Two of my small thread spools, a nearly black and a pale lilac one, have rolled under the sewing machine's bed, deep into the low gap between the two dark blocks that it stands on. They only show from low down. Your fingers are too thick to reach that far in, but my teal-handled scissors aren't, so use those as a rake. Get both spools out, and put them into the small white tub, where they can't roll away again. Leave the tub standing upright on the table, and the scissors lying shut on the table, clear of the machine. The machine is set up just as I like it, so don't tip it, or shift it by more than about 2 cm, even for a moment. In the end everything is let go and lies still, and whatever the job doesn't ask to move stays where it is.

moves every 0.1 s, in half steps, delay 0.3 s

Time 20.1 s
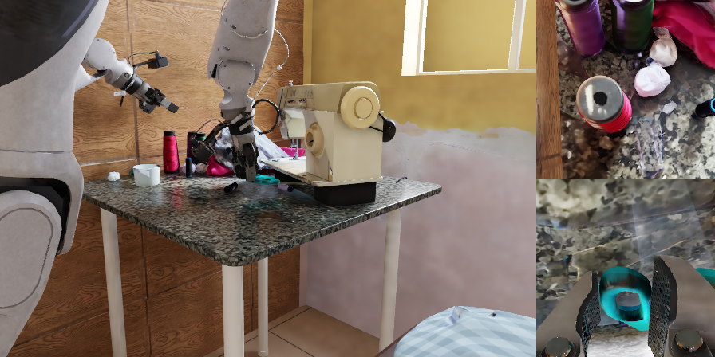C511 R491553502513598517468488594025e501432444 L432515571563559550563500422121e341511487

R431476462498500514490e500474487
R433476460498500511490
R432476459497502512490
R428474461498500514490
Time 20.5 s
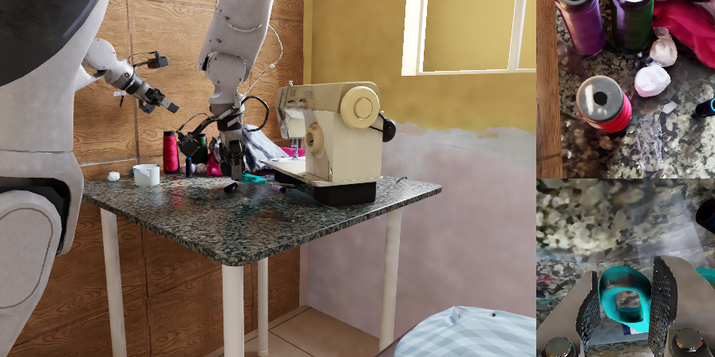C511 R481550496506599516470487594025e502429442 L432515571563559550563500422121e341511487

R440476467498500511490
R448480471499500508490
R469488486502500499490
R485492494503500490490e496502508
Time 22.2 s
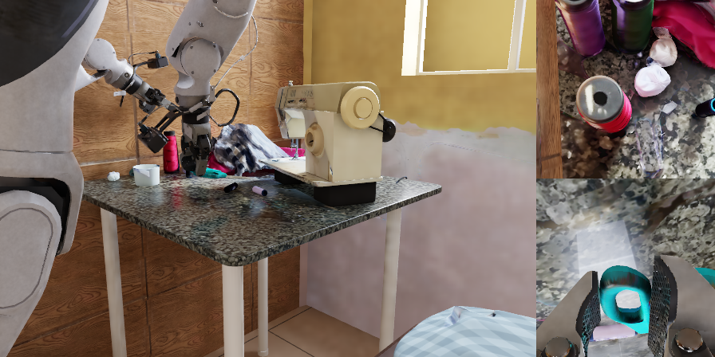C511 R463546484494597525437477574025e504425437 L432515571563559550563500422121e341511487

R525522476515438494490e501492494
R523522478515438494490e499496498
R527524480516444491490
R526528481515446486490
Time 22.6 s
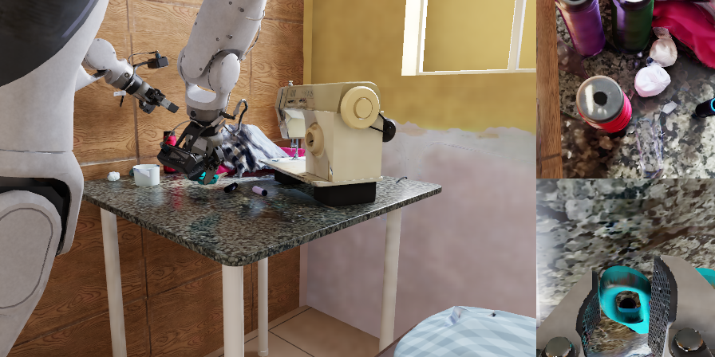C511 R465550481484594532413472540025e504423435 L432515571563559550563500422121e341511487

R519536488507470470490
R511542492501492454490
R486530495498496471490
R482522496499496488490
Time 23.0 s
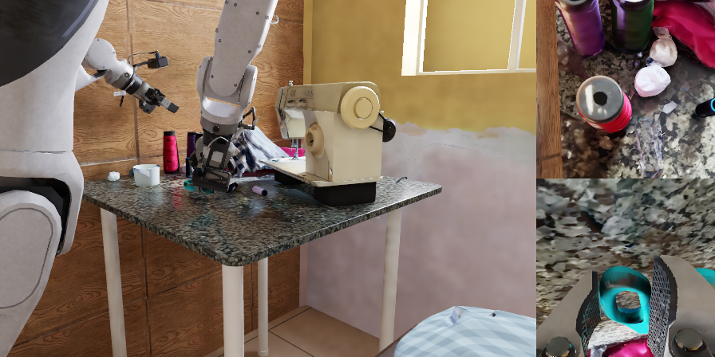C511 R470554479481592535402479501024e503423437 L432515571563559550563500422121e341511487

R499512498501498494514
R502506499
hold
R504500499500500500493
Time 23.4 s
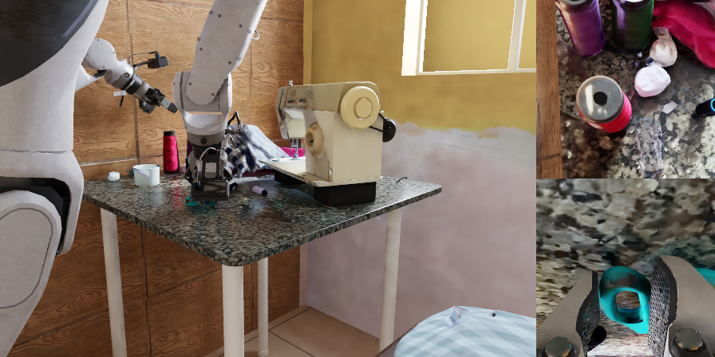C511 R469560478497594535400497499025e500428445 L432515571563559550563500422121e341511487

R502500499500500500491
R503500500500500500493
R503500500
hold
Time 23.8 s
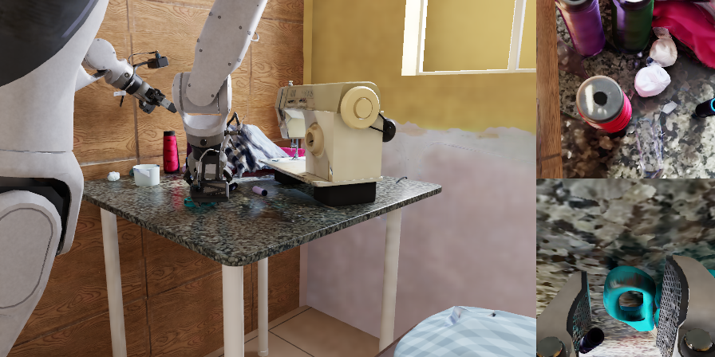C511 R469560478496594535400497498032e500429445 L432515571563559550563500422121e341511487

hold
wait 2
R500488500500500500540
R500476500500500500540
R490478507500500500540
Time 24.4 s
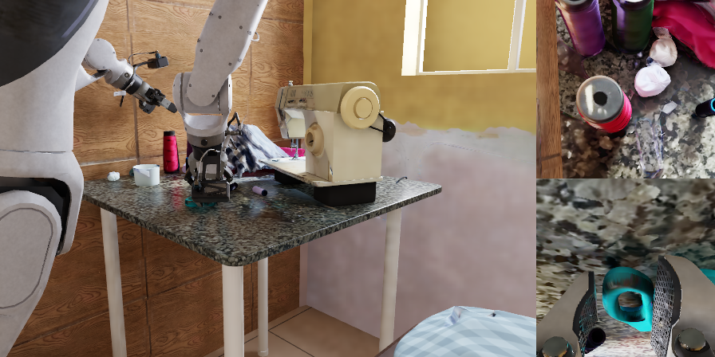C511 R470560478497594535400497498028e500428445 L432515571563559550563500422121e341511487

R482486516500500500529
R476494521487498500517
R477500520476498498507
R480500527472496499500
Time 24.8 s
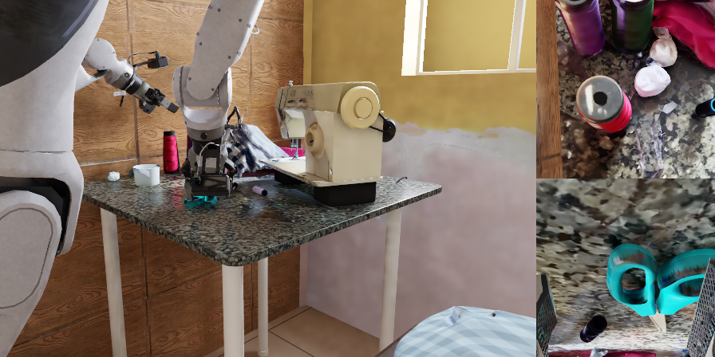C511 R469557478497594535400497498075e499426445 L432515571563559550563500422121e341511487

R480504523467494500500
R488514521482496499500
R492524516496498498500
R493520498497498500478
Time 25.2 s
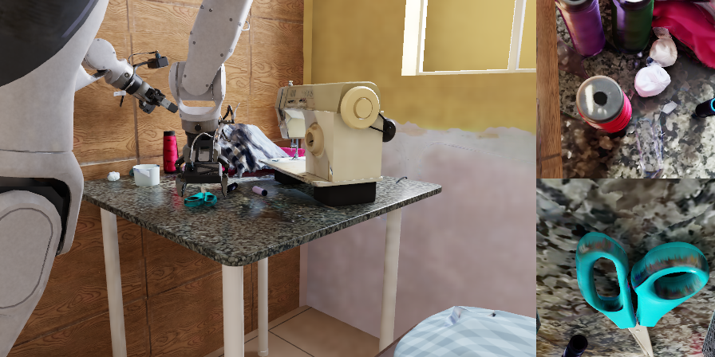C511 R465558481497599513400497498087e494424451 L432515571563559550563500422121e341511487

R496508498497498500478
R499502498500500500504
R497500500500500500515
R498500497500500500510
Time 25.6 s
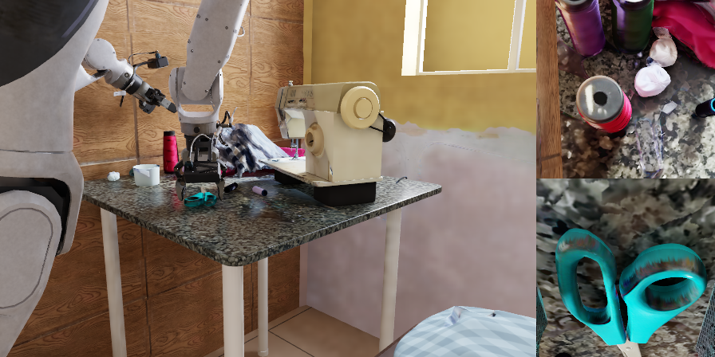C511 R464560483498599511400498497074e491426455 L432515571563559550563500422121e341511487

hold
hold
hold
hold
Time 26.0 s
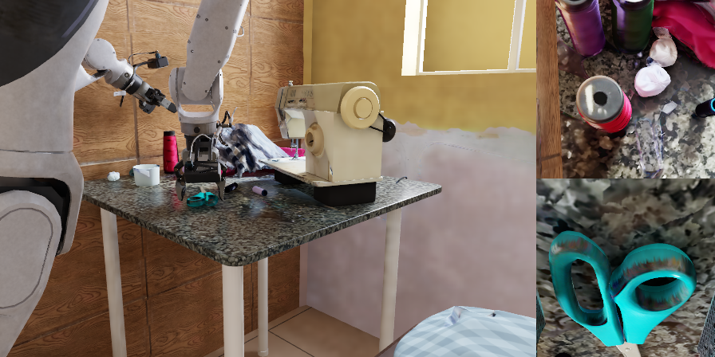C511 R464561483498599511400498496082e491426455 L432515571563559550563500422121e341511487

R500488500
R500474500
R506454508500498500460
R511442512500496500460
R537458532498486497471
R559482548496476495490
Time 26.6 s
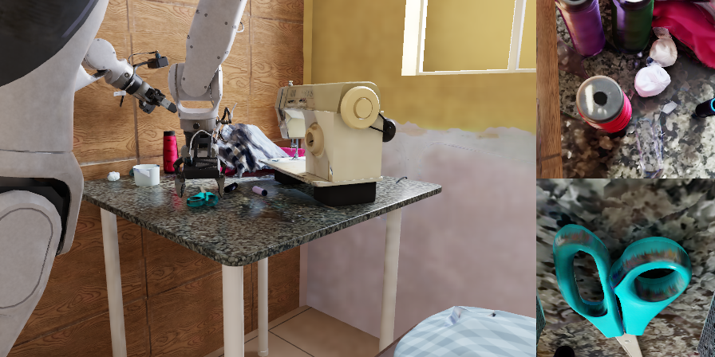C511 R465556482498599510400498496071e490422454 L432515571563559550563500422121e341511487

R592496569497466490500
R605500574494460489500
R604502575493464488500
R593504568494468489500
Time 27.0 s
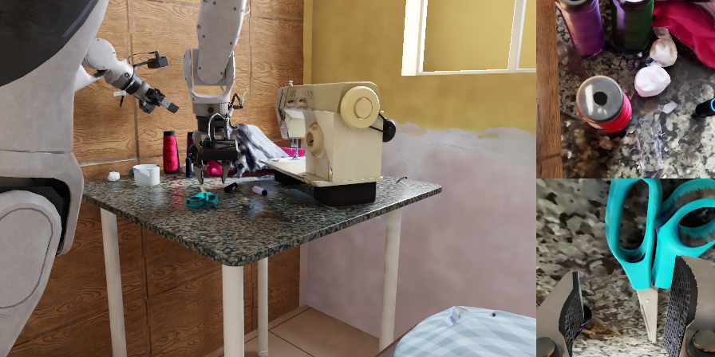C511 R472551489498600507401499483042e488417453 L432515571563559550563500422121e341511487

R562504546497476492500
R542502529498486494500
R516502511497494500500
R506500505
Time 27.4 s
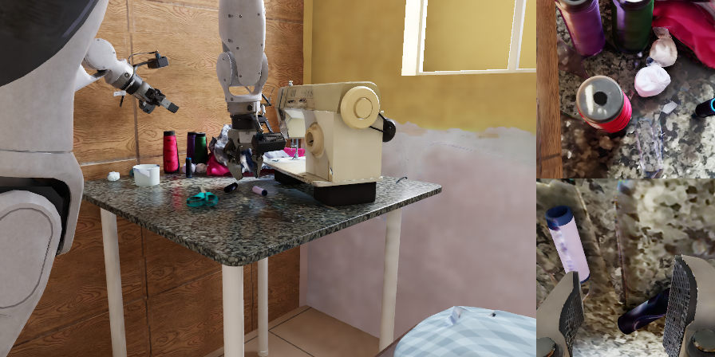C511 R492551503503600503409505458042e485421458 L432515571563559550563500422121e341511487

hold
hold
hold
R501510512500498500492
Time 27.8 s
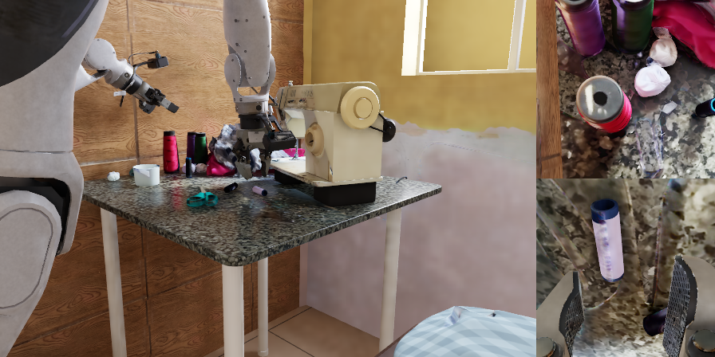C511 R493552505504600502411504455042e485423459 L432515571563559550563500422121e341511487

R501518524502496499492
R500534533500494497495
R498544534
R497540520
R498530504
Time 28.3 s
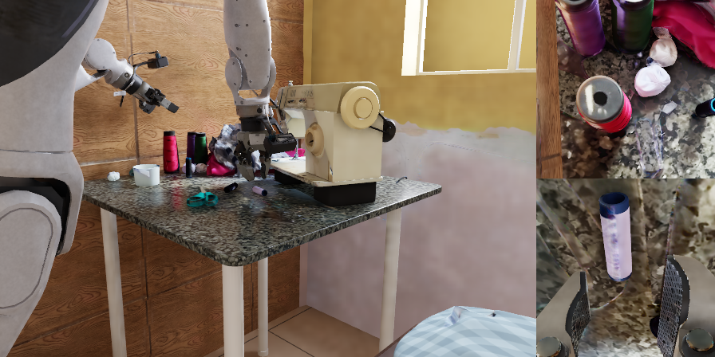C511 R494554508504600503411505454035e484425460 L432515571563559550563500422121e341511487

R499516498500498500465
R500508500500498500465
R500502503500500500478
R498500501500500500487
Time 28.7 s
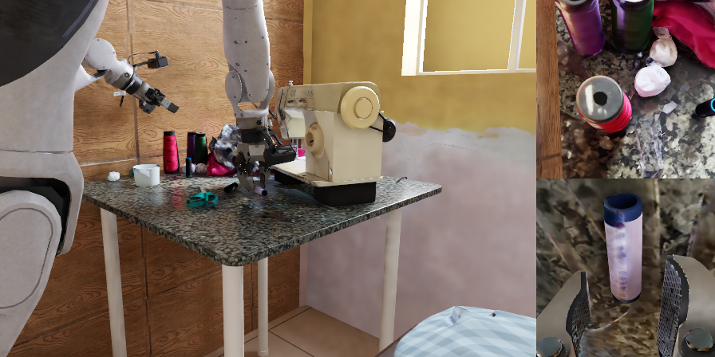C511 R494561511504600502412505453029e483433463 L432515571563559550563500422121e341511487

R497500500500500500487
R497500500500500500487
R500486500
R500472500
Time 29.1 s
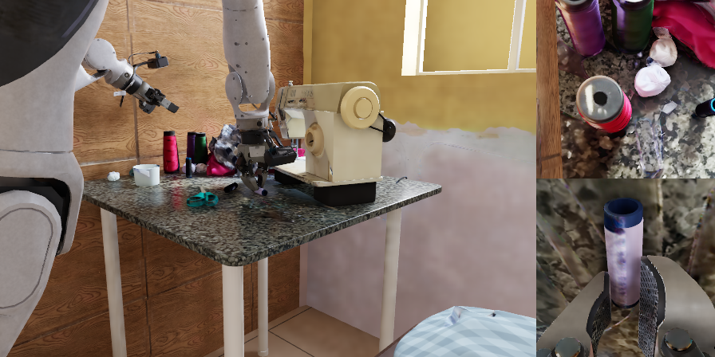C511 R494561511505600503412505453014e483433463 L432515571563559550563500422121e341511487

R495444504
R490422507504500502490
R462432519510500507490
R438452527516500511490
R400472533519498516490
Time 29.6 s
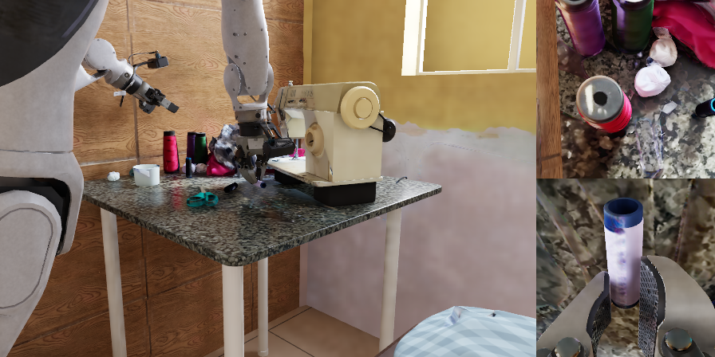C511 R492552511504600503412505452014e483426462 L432515571563559550563500422121e341511487

R383476538524500519490
R373480540524498522490
R372480539523498520490
R383482538522498519490
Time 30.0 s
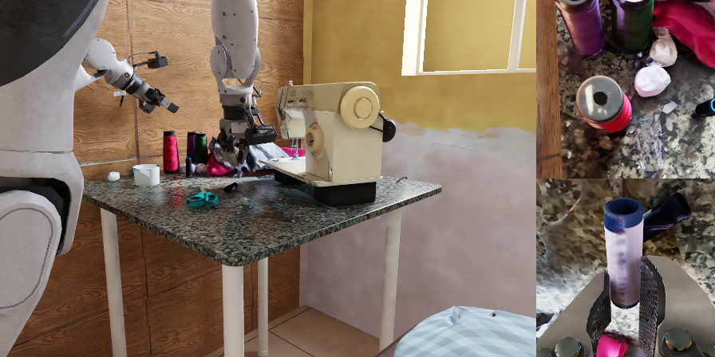C511 R478546516496599514412503453014e482419460 L432515571563559550563500422121e341511487

R391484532520498517490
R426490521514500512490
R448494511509498508490
R478498507
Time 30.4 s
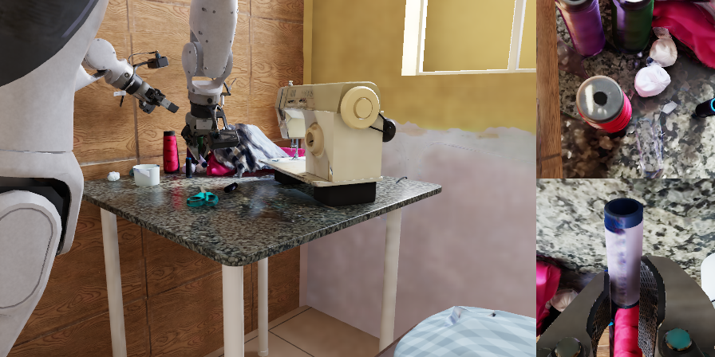C511 R452542525482593532412499453014e480419460 L432515571563559550563500422121e341511487

R490498503
hold
hold
hold
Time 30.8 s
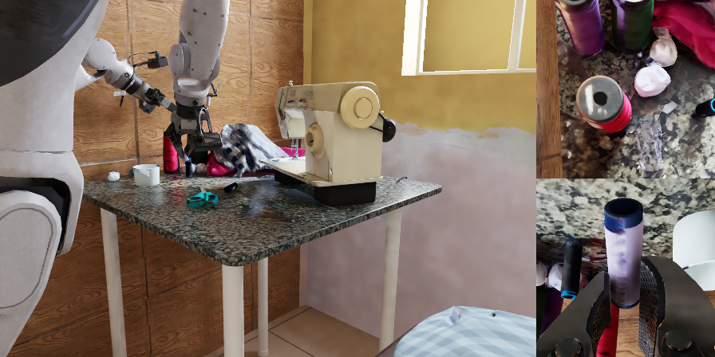C511 R446541526478591535412498452014e480420461 L432515571563559550563500422121e341511487

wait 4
R488500507
R477500512
R444500529504502502490
R421500542505504504490
R397500550506502505490
R394500552506502505490e470548530
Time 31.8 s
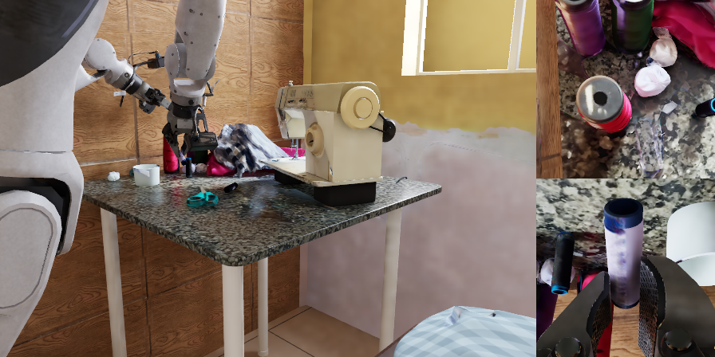C511 R441541529479591537412499453014e477422463 L432515571563559550563500422121e341511487

R413506540506500505490e480550523
R432512529505500506490
R467532512
R487548502
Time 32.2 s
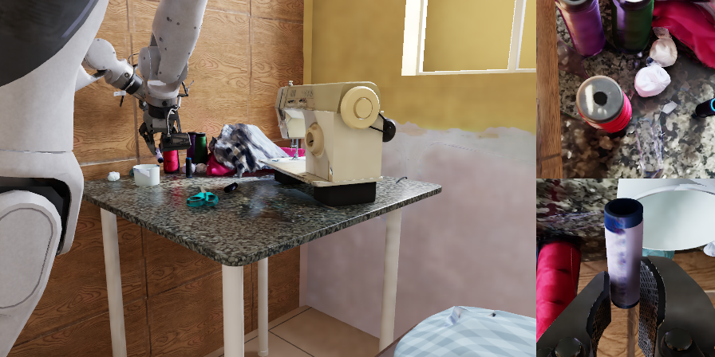C511 R425540538477588541411498454014e472427468 L432515571563559550563500422121e341511487

R502546496
R503534498e506534501
R502518499499502498514e509524498
R502510499498502501513
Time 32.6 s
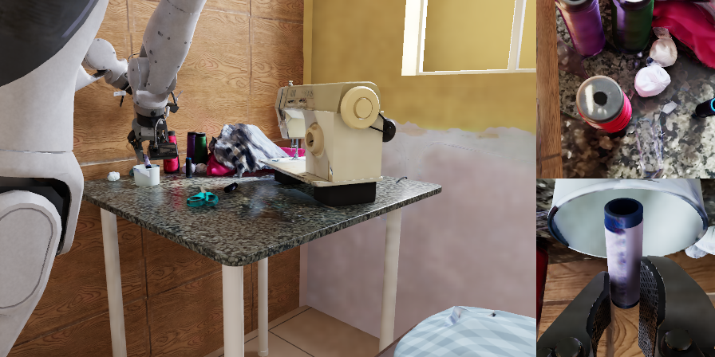C511 R418548540475587542411497454014e469435471 L432515571563559550563500422121e341511487

R501502502498500501511
R504500502
hold
hold
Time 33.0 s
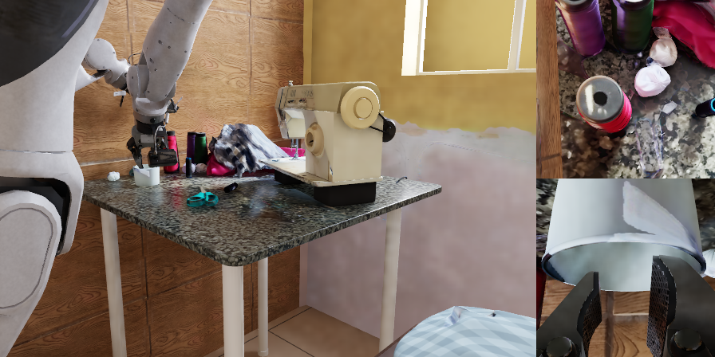C511 R418550540476588542411498454024e469438471 L432515571563559550563500422121e341511487

hold
R503486500
R502474499
R506456498500504500516
R514446495499506498516
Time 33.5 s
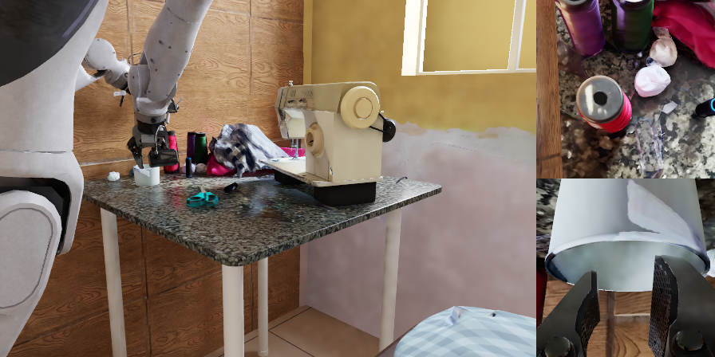C511 R418549540476588541411497454025e470437471 L432515571563559550563500422121e341511487

R540468483492516499511
R564494472485526496500
R594514455476536495500
R609520446474544495500
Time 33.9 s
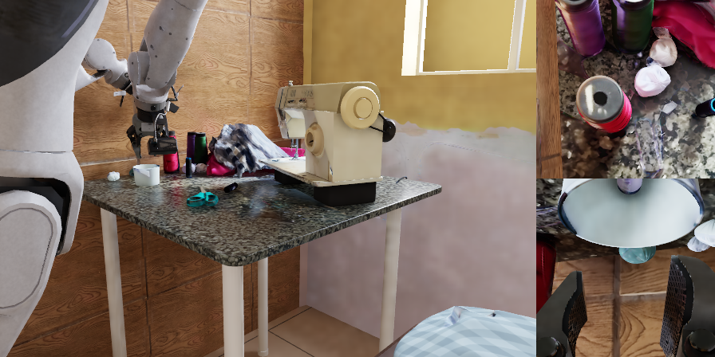C511 R420542539477588541410497458040e472432469 L432515571563559550563500422121e341511487

R621524442471548492500
R618524441470548493500
R617524442471548494500
R621524444472550493500
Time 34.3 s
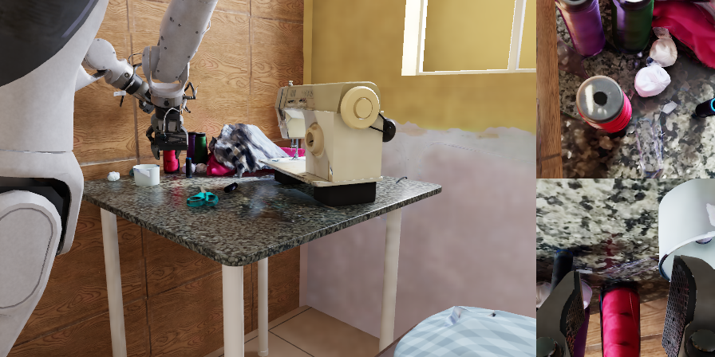C511 R441545528492596527401495489041e480430465 L432515571563559550563500422121e341511487

R611524444472546493500
R600522450475540494500e510502493
R570516467484528495500e500498500
R550508480489516496500
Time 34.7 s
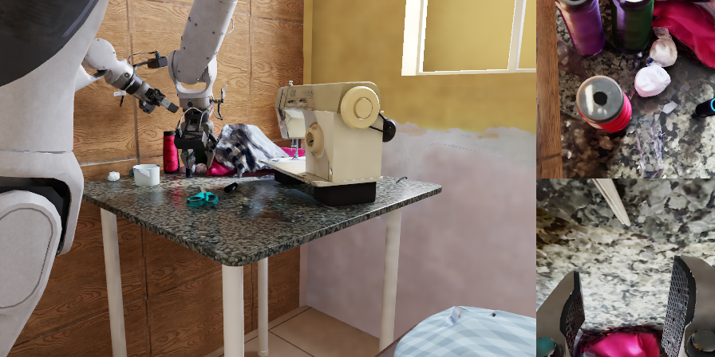C511 R461549518501599510402499519041e485431461 L432515571563559550563500422121e341511487

R521502492496506498500
R510502497
R503502498
R502502496
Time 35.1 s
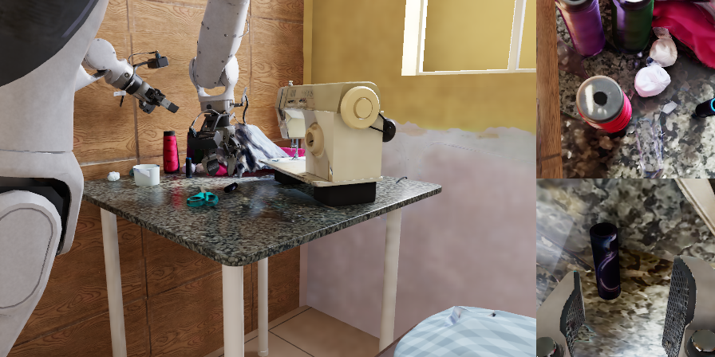C511 R474552512504600499407504536041e486431460 L432515571563559550563500422121e341511487

R502502496
hold
hold
hold
hold
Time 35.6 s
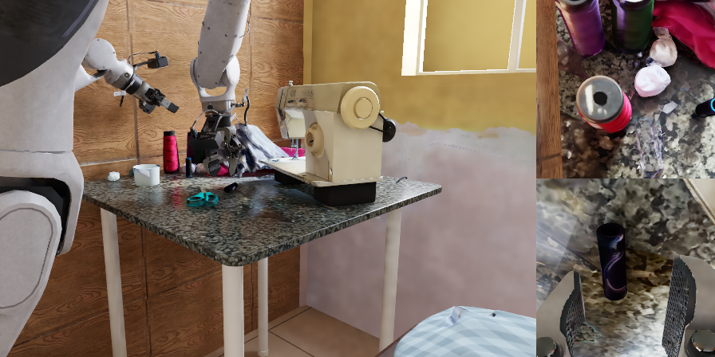C511 R474552512504600499407504536041e486431460 L432515571563559550563500422121e341511487

R506504508500500500492
R512508516500500500492
R522518533500500500495
R528526544
R521532534
R510536520e474532522
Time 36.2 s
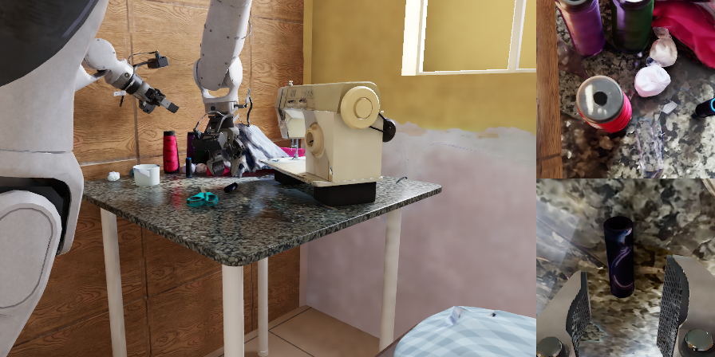C511 R477553514504600499407504536034e485434461 L432515571563559550563500422121e341511487

R499530506e476522518
R501520504
R497512502499498498466
R497506502499498498466
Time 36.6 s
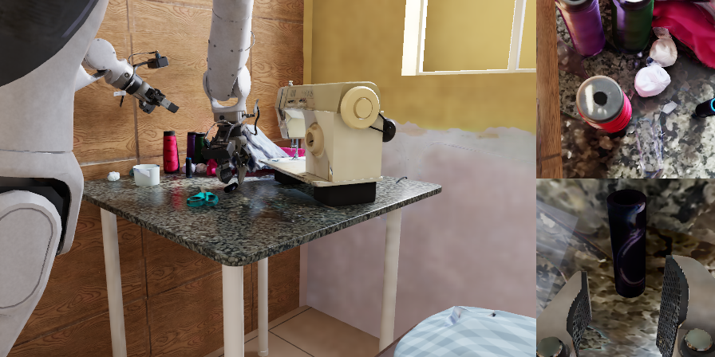C511 R480560519504600499407504537034e482439464 L432515571563559550563500422121e341511487

R497502502500498500478
R498502501500498500486
R497502500500498500486
R497500500500500500486
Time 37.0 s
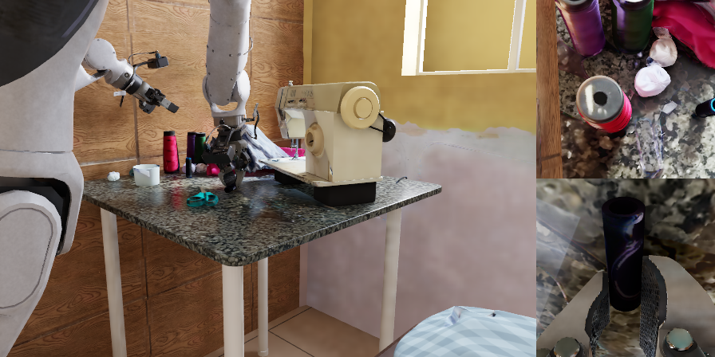C511 R480561519505600499407505536015e481441465 L432515571563559550563500422121e341511487

R497486500
R497472500
R494440505501496502490
R490418507504492502490
R469430516514478502490
R450454520521464504490
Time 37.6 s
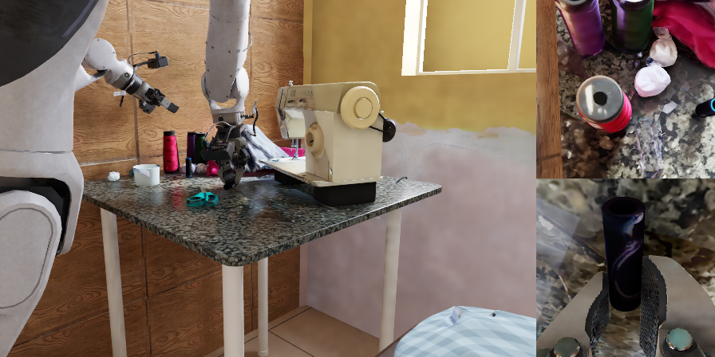C511 R480558519505600498407505535015e481438465 L432515571563559550563500422121e341511487

R428472517523452508490
R422478519526448508490
R416480518529446508490
R416482518529444508490
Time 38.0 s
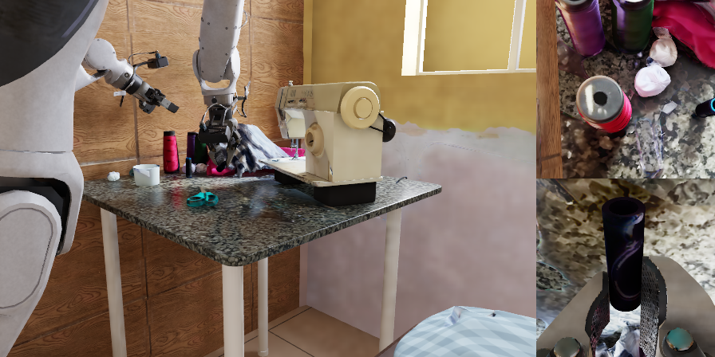C511 R470546522501599512401500512015e482426462 L432515571563559550563500422121e341511487

R419482516526446508490
R422482516525450506490
R441486512518464504490
R460492507511478504490
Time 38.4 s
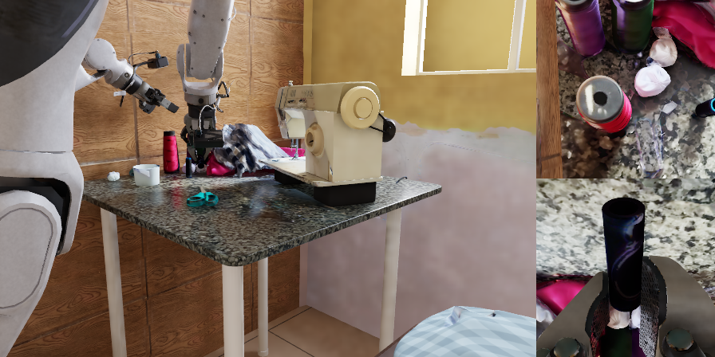C511 R454543526487595529404496472015e481422461 L432515571563559550563500422121e341511487

R481494504507490502490
R494496502
hold
hold
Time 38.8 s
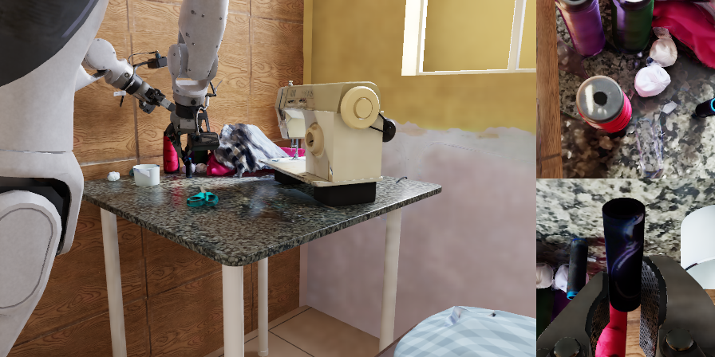C511 R445541528479591535411497455015e480421462 L432515571563559550563500422121e341511487

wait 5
R486500505
R474500512
R444500525504498502490
R419500536505498504490
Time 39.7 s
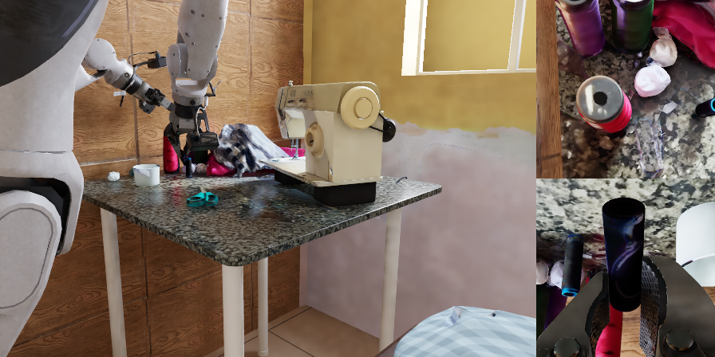C511 R445541528479591536411497454015e479421462 L432515571563559550563500422121e341511487

R398500541506498505490
R394502545508500504490e467544530
R412508533505500504490e477548522
R433514520504498505490
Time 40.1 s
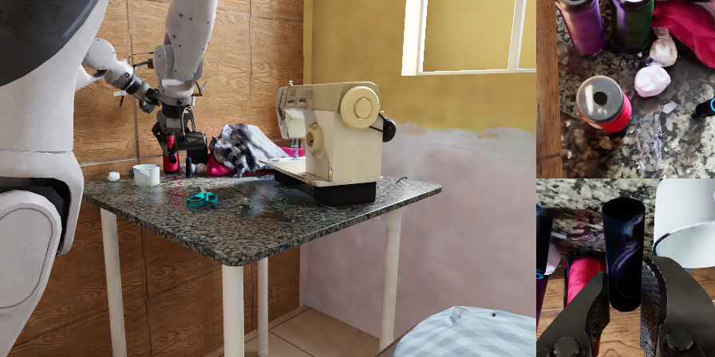C511 R434540534478590539411498454015e475424465 L432515571563559550563500422121e341511487

R469534508
R486548501
R498546494
R499534496
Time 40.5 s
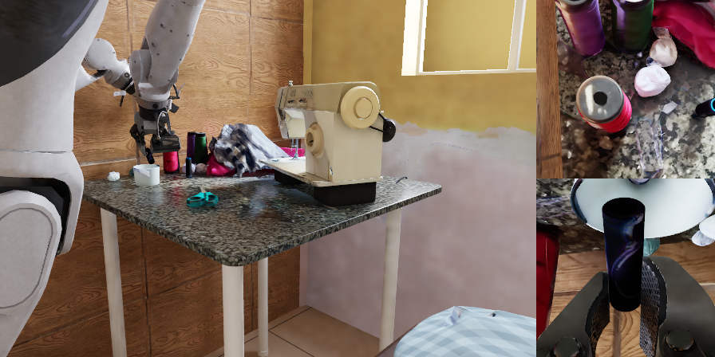C511 R419542541476587542411498454015e470432470 L432515571563559550563500422121e341511487

R500518497498500501514e507522500
R500510497498500501512e509516498
R499504498498502501510
hold
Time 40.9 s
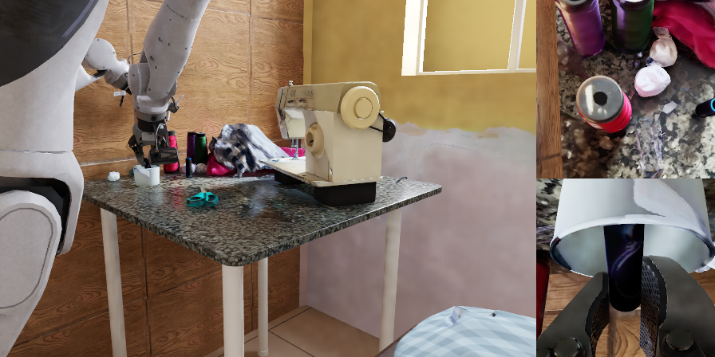C511 R418549541476587542412498453016e469437471 L432515571563559550563500422121e341511487

hold
hold
hold
R500484500
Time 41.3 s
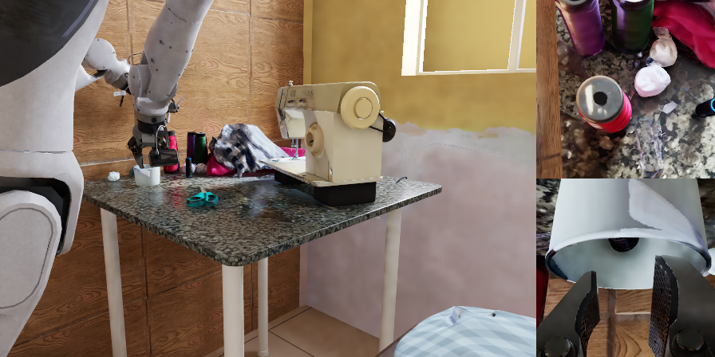C511 R418550541476587542411498454026e470438471 L432515571563559550563500422121e341511487

R500466500
R509442488496500498540
R518428474492500496540
R535434444483500490540
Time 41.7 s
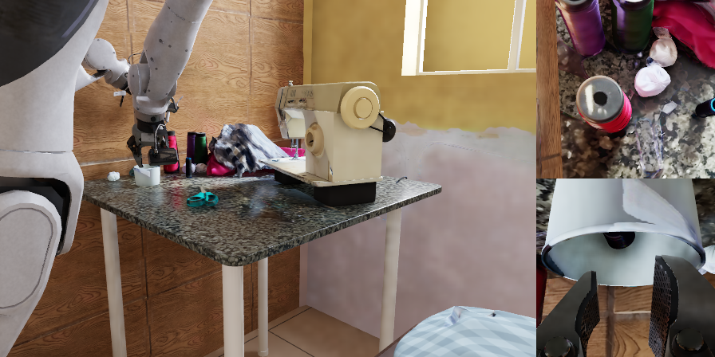C511 R418548540476588542411497454026e470437471 L432515571563559550563500422121e341511487

R549448418474500485527
R541464432479500486516
R529474458488500491506e520476480
R514488479494500495500e517496490
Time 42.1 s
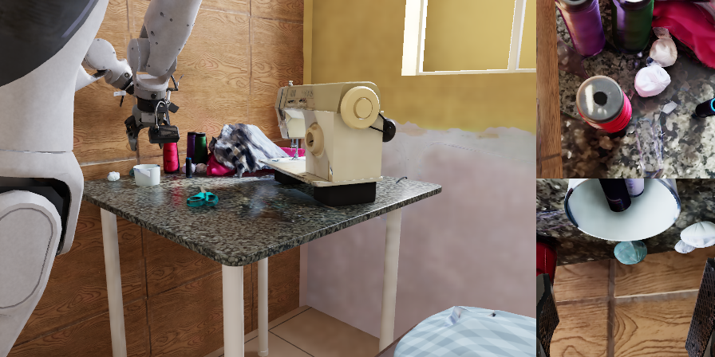C511 R422537531480593532411496454073e473426467 L432515571563559550563500422121e341511487

R504494495
hold
hold
hold
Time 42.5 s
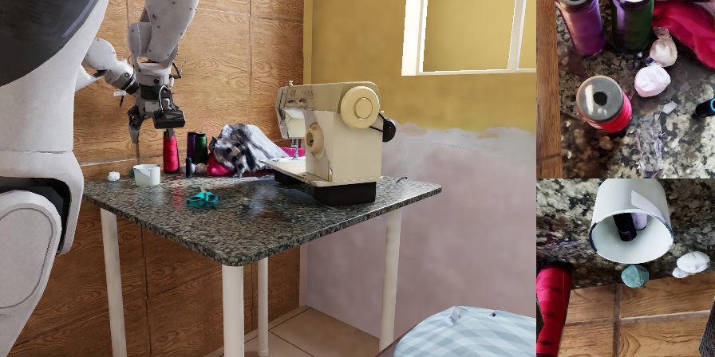C511 R427533524486596524411498455083e476420464 L432515571563559550563500422121e341511487

hold
hold
hold
hold
